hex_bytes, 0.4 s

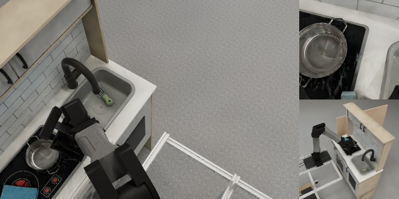R -225 965 334, -54 83 15, 29 2 96, 50. Camera 985, 0 88 47, 100 0 0

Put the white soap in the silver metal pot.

83080D7E57F38187F7FFF
